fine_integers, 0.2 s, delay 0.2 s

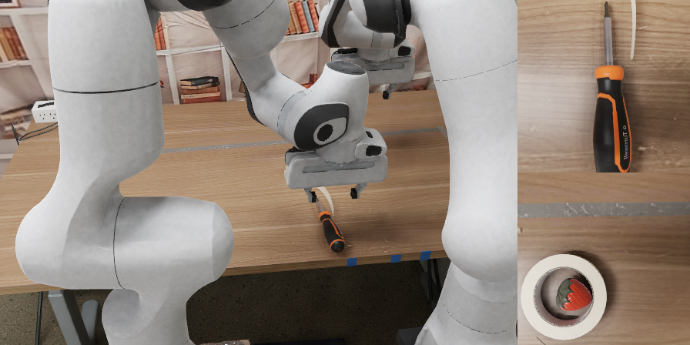R 613 -260 198, -1 0 -100, 0 -100 0, 77. L 321 -104 132, 0 0 -100, 0 -100 0, 77. Camera -449 139 773, 80 -9 -59, -12 -99 -1
61328,-26041,19772,31400,-21,-97,7702,32075,-10369,13190,31391,-70,-1,7653

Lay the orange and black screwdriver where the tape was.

61315,-26044,19774,31404,-8,-114,7777,32147,-10572,13216,31353,-86,25,7782
